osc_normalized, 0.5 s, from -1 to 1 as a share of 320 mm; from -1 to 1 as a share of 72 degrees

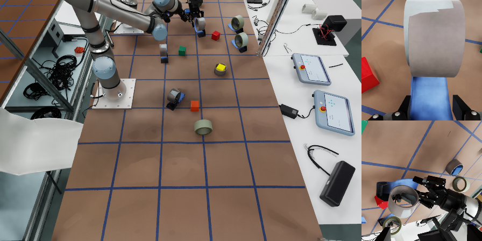R 449 60 291, 38 68 -63, -51 72 47, 88. L 555 218 94, 19 -64 -74, -96 -30 1, 54. Camera 430 -1154 989, -1 50 -86, 100 0 -1

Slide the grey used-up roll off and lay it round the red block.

[0.000, 0.000, 0.000, 0.000, 0.000, 0.000, -1.00, -0.249, -0.147, 0.214, -0.027, -0.001, 0.190, 0.69]
